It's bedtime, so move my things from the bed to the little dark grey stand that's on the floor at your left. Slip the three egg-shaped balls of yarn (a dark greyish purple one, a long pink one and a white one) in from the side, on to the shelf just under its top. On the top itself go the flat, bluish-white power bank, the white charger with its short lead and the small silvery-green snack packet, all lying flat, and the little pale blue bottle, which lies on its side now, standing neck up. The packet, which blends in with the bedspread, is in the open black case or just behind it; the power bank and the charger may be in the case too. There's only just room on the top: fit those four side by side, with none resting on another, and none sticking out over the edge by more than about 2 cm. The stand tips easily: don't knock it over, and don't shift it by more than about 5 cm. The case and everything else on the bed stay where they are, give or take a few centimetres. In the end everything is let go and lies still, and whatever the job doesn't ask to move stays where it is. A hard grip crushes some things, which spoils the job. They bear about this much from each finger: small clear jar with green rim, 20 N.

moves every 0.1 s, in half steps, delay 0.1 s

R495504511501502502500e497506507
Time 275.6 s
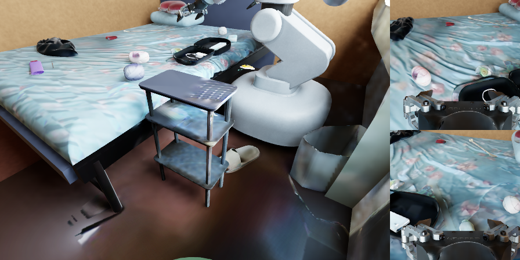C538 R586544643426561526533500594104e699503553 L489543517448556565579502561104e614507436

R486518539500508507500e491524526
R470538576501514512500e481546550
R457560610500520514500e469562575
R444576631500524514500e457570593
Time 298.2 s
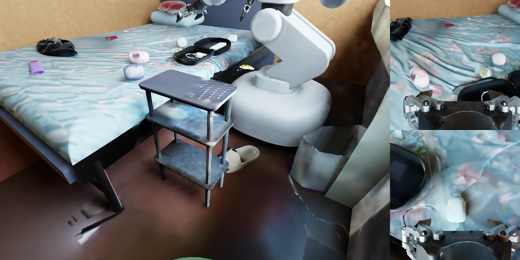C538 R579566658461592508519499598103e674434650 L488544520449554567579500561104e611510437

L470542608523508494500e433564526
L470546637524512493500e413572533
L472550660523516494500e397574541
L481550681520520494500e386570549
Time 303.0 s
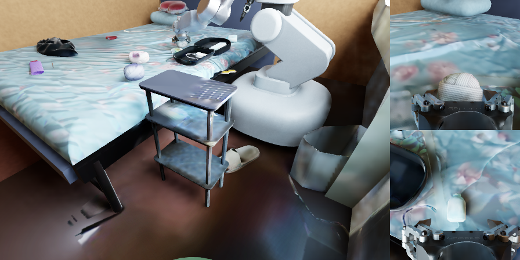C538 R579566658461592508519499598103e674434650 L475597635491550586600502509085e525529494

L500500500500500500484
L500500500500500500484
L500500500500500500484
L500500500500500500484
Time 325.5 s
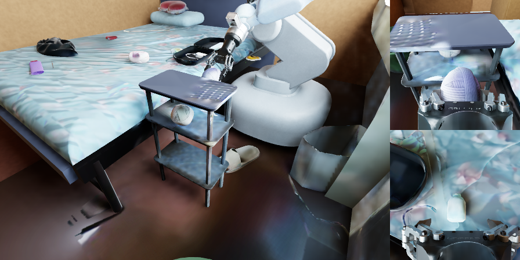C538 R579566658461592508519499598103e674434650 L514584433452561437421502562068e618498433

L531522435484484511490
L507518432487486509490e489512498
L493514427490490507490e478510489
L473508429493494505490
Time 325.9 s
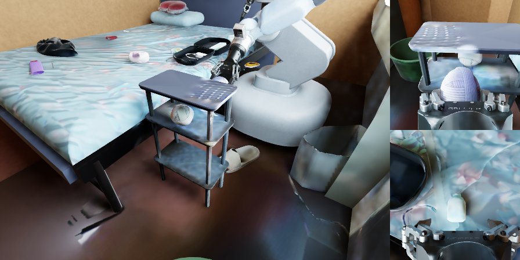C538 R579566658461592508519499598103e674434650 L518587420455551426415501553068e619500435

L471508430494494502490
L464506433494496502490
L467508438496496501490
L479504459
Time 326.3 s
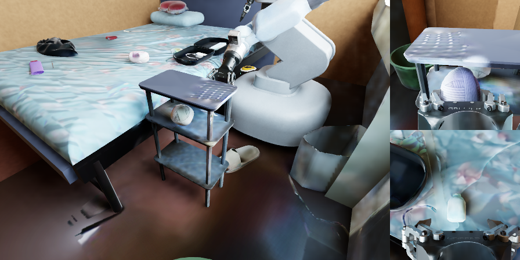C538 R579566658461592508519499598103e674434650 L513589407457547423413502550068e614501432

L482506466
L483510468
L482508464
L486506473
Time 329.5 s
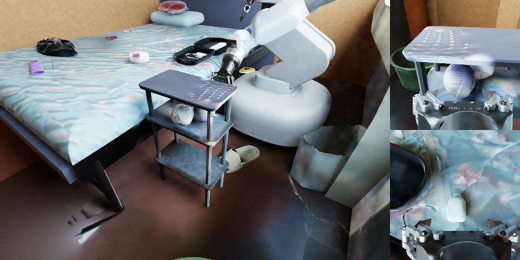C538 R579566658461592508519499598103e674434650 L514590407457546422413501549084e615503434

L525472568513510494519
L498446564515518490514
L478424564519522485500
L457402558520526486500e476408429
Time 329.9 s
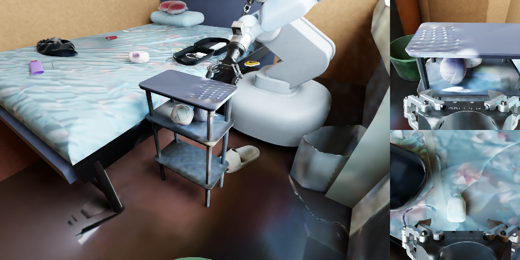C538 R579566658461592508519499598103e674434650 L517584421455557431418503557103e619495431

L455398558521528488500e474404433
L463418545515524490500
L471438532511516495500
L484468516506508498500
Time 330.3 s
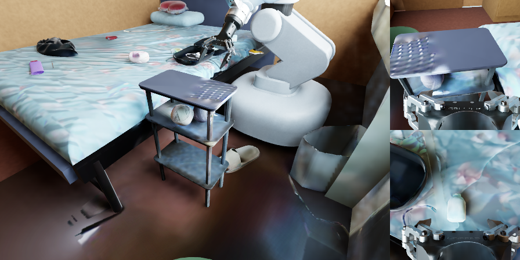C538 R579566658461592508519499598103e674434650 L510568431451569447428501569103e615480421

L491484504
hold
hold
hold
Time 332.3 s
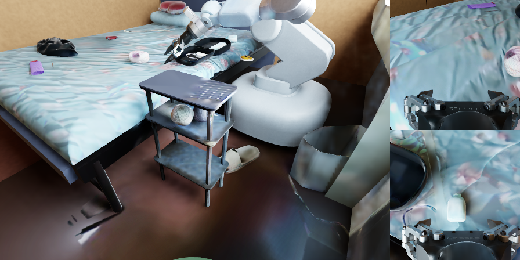C538 R579566658461592508519499598103e674434650 L456581499422563498491492599103e581521436

L403480642492536510500e397542558
L417476620491530508500e408530553
L432478592490524507500e424520545
L450482568492518506500e442512532
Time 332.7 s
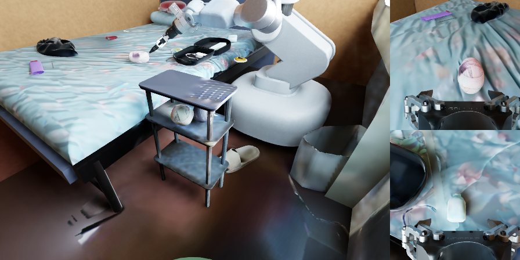C538 R579566658461592508519499598103e674434650 L438577526420558514516498599103e562529447

L469488540495510503500e465504519
L489496515e486502507
L497500502
hold
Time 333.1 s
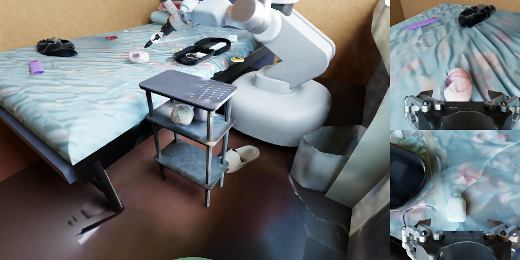C538 R579566658461592508519499598103e674434650 L433575534420557518522501597103e555531451

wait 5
L489516502
L479530505501502502500
L465546505
L458550502498502501500e461496510
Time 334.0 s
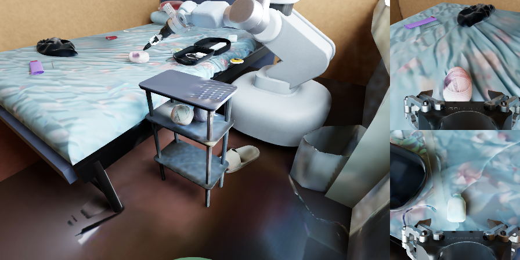C538 R579566658461592508519499598103e674434650 L430579534420556519523501597103e553531452

L470534502e466494504
L472526502
L472524509
L470522506
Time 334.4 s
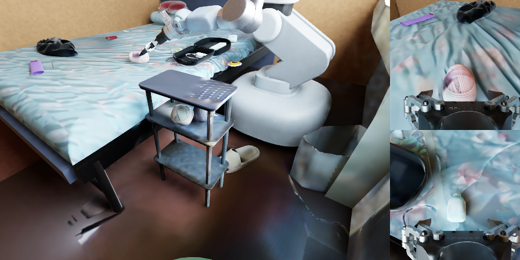C538 R579566658461592508519499598103e674434650 L424586535420556519524502597103e547530453

L477518506
L486512505
L489510505
L489508505
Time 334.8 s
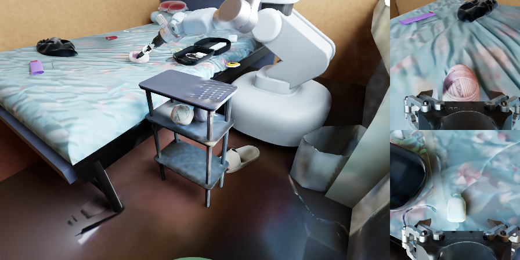C538 R579566658461592508519499598103e674434650 L420589536420556519524502597103e545531456

L488508503
L489506505
L492506506
L491506504
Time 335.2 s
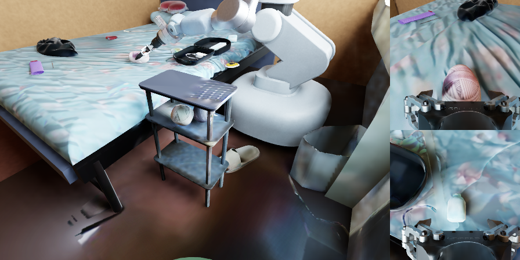C538 R579566658461592508519499598103e674434650 L417591536420556519524502597103e543531458

L491506504
L495504503
L498500504
hold
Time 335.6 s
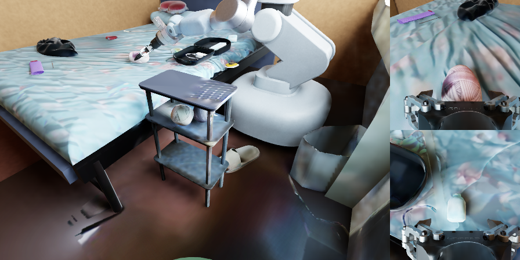C538 R579566658461592508519499598103e674434650 L416592536420556519524502597103e542531459

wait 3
L501500502502500499492
L501500502502500499492
L500500500500500500484
L500500500500500500484
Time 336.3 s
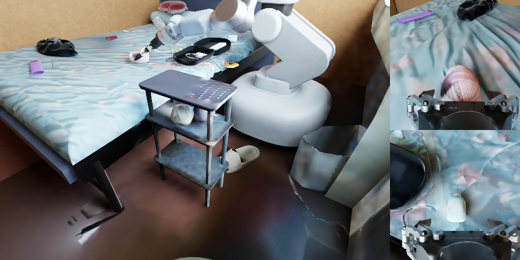C538 R579566658461592508519499598103e674434650 L416592537420556519524501597095e542531459

L500500500500500500484
L500500500500500500484
L500500500500500500484
L500500500500500500484
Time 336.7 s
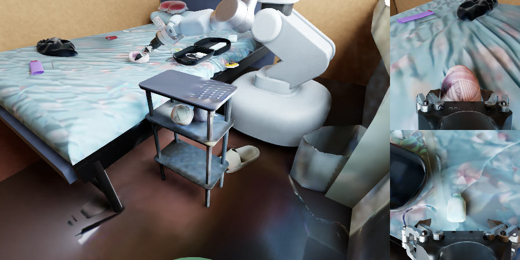C538 R579566658461592508519499598103e674434650 L416592537420556519524501597074e542531459

L500500500500500500484
L500500500500500500484
L500500500500500500484
L500500500500500500492
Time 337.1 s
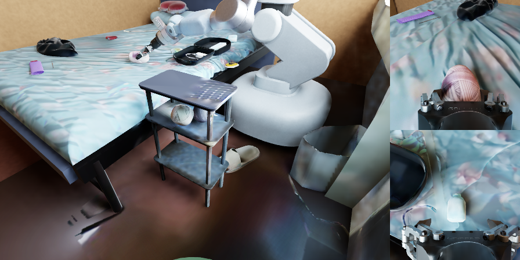C538 R579566658461592508519499598103e674434650 L416592537420556519524501597066e542531459

L500500500500500500492
L500482500500500500492
L500466500
L497430499
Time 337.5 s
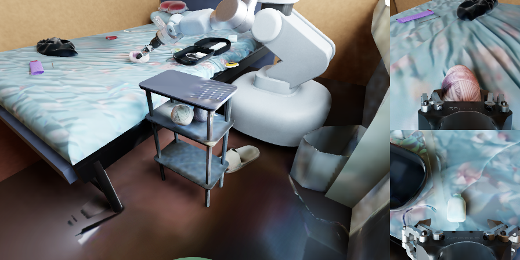C538 R579566658461592508519499598103e674434650 L417590537420557519524501597065e542531458

L496406498
L502390489
L512392479e491470448
L523404463e494458431
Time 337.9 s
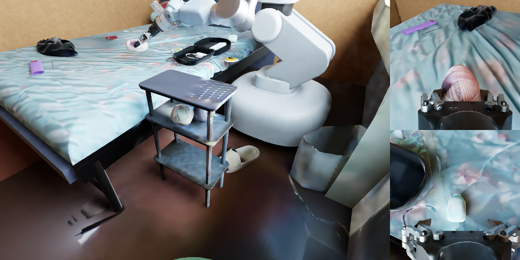C538 R579566658461592508519499598103e674434650 L417573535420557519524501597065e542528454

L529410454
L527436462
L520454472e494458448
L511478488e487466463
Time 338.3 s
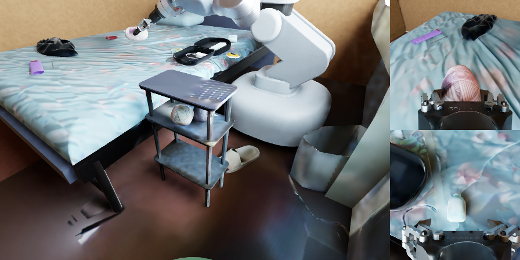C538 R579566658461592508519499598103e674434650 L422559527420557519524501597065e542522443

L502490496
L505502504
hold
hold
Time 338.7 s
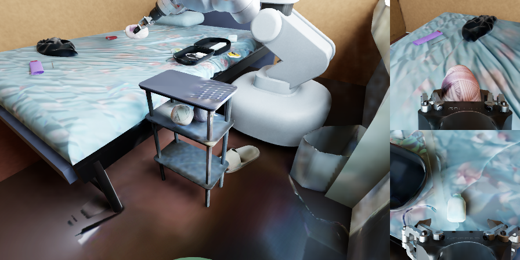C538 R579566658461592508519499598103e674434650 L423557526420556519524501597065e542519439

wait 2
L507506495502498499490e508502497
L529524478505492494490e533510495
L559546452511480488490e569520491
L592568422515468480490e604522489
L617578391515460475490e634516486
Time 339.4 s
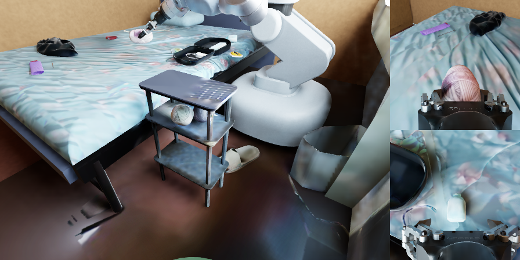C538 R579566658461592508519499598103e674434650 L431563519422560514514495599065e551520438

L638580354514452474490e657502482
L656572325509444474490e672482482
L672560305501440473490e674462485
L677540301496440473490e665446489
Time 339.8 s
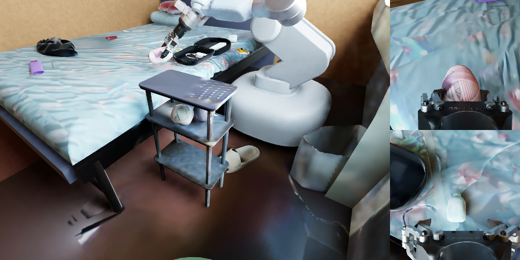C538 R579566658461592508519499598103e674434650 L459579488433574493476488596065e581520435

L671516310493444478490e649434495
L653498334490452482490e625430499
L621488373491464487490e593440502
L572486421493478493490e554460502
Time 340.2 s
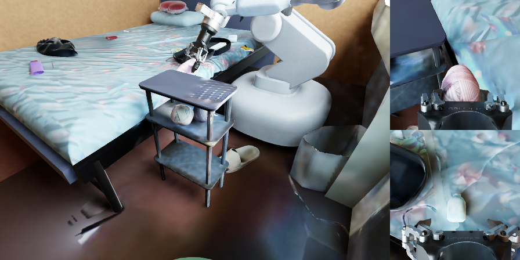C538 R579566658461592508519499598103e674434650 L491583453452581468442498581065e607509434

L531492467496492498490e523482501
L505496494
hold
hold
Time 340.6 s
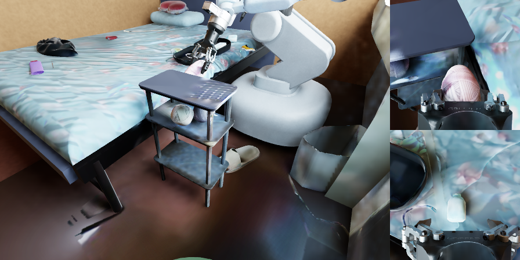C538 R579566658461592508519499598103e674434650 L498582446456582463437501578065e613505434

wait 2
L504504495495496503490
L507510493491494508490
L519526492486490515490e502494496
L527534486481486518490e497498495
L534542486478486517490
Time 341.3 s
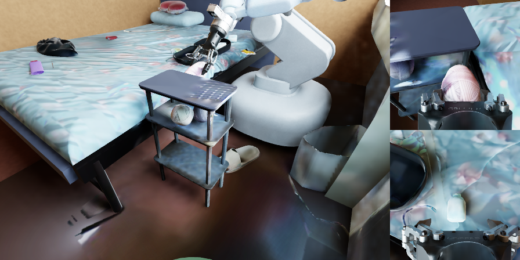C538 R579566658461592508519499598103e674434650 L498582443450573453432501573065e614505436

L533540487479486519490
L521540474481490518490e487518506
L507538454481492515490e471510486
L485526440484500509490
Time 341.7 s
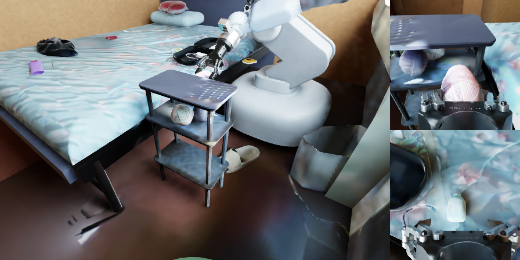C538 R579566658461592508519499598103e674434650 L502588437445557438425500566065e614507438

L477520438492504503490
L468508432495504503490
L470504428495504503490e468474457
L465506434495504503490e463478457
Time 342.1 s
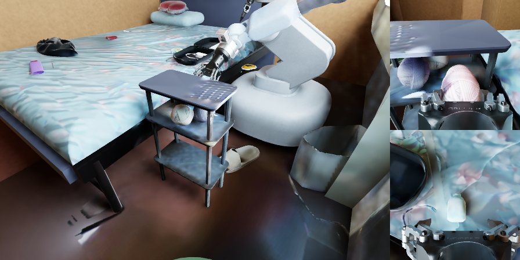C538 R579566658461592508519499598103e674434650 L497591426442551437427500568065e610506433

L463506438494506502490
L476506461
L479502469
L476506475
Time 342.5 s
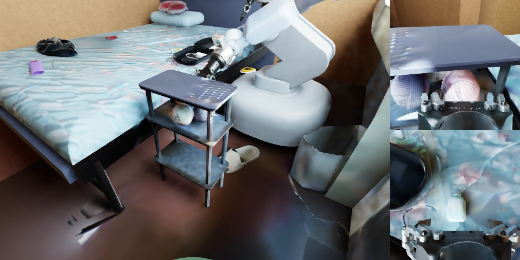C538 R579566658461592508519499598103e674434650 L491592416439549437429501570065e604503427

L472504473
L478504479
L485502486
L488504489
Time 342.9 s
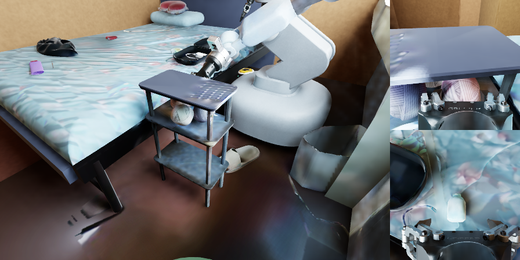C538 R579566658461592508519499598103e674434650 L487592412439549437429501570065e601504426

L489508488
L489508488
L492508488
L492506491
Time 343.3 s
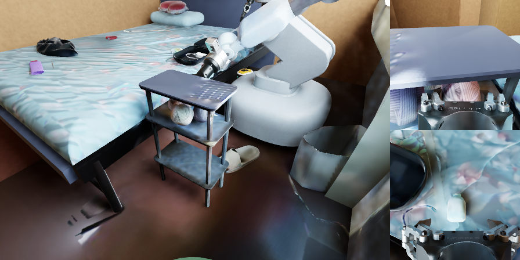C538 R579566658461592508519499598103e674434650 L485594410439549437429501570065e600505426

L490506490
L492504491
L497504495
L501504497
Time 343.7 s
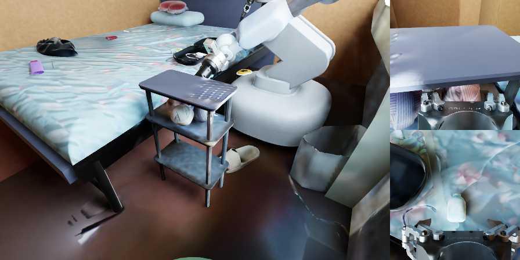C538 R579566658461592508519499598103e674434650 L483594409439549437429501570065e599505426

hold
hold
L502502499500500500518
L502502499500500500518
L502502499500500500514
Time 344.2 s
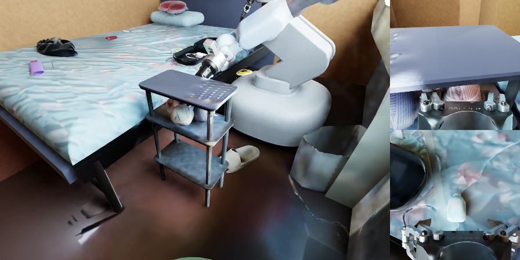C538 R579566658461592508519499598103e674434650 L483595409439549437429501570073e599505426

L500500500500500500505
hold
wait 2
L513498515
L526496528
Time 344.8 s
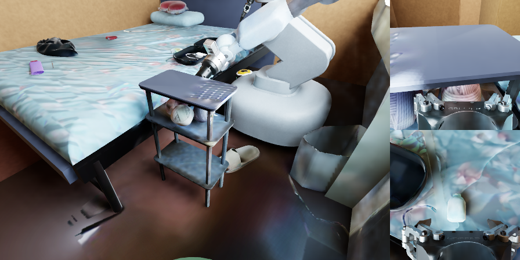C538 R579566658461592508519499598103e674434650 L484594409439549437429501570082e599505426

L543494545502500499500
L551492553
L530496537
L529494538503498498500
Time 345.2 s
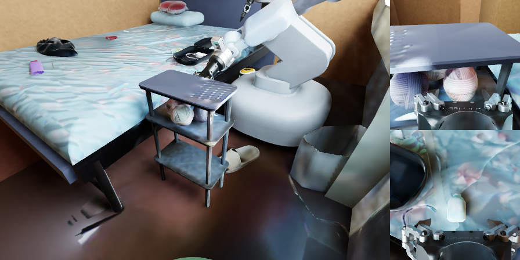C538 R579566658461592508519499598103e674434650 L491593417440549437428502570082e604504428

L536484546502496496500
L528492541
L521484541505498497500
L524472549507496495500
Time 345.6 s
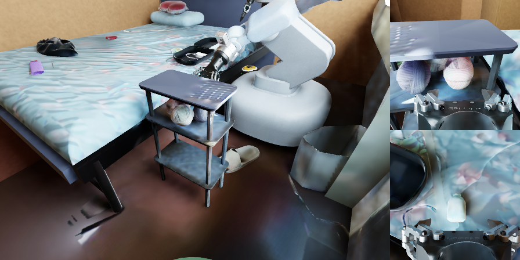C538 R579566658461592508519499598103e674434650 L497591424442551437427502568082e607504430

L515480543506498498500
L489460541507504493522
L472434548511508488521
L446404559515514490516
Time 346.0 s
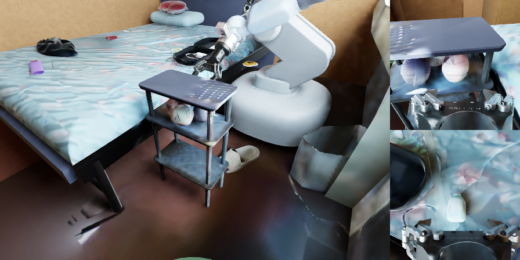C538 R579566658461592508519499598103e674434650 L499586432446558439427504568093e607504429

L444402556514516488505
L439398552514516488500e474506491
L439398552515516490500e470522502
L437396550514514493500
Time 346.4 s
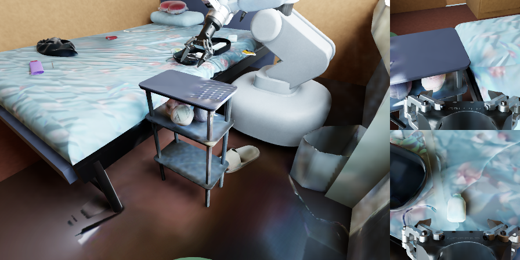C538 R579566658461592508519499598103e674434650 L490570444448571452435504576103e600501424

L437396550513514491500
L445414540510512493500
L455432526506508498500
L480466506
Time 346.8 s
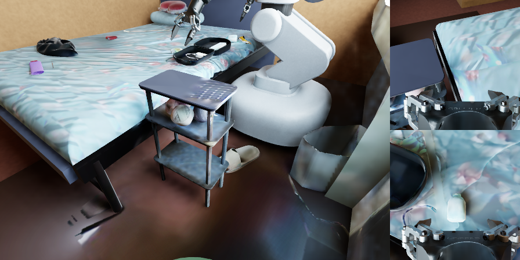C538 R579566658461592508519499598103e674434650 L480553454450579464442500581103e585501419

L493486497496504501500
hold
hold
hold
